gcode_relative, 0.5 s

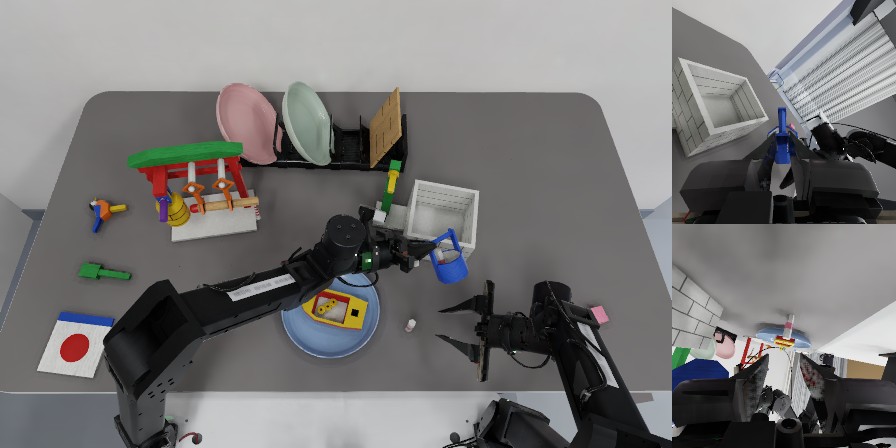R 189 -215 89, 25 80 -54, -96 16 -21, 41. L 308 -178 176, 26 -94 -22, -56 -33 76, 14. Camera -3 -9 880, 45 -1 -89, 0 -100 1

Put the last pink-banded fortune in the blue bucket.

T1 G91 G1 X0.4 Y1.6 Z-13.3 A4.2 B8.3 C-3.2 S42.0
T2 G91 G1 X0.0 Y0.0 Z0.0 A0.0 B0.0 C0.0 S0.0
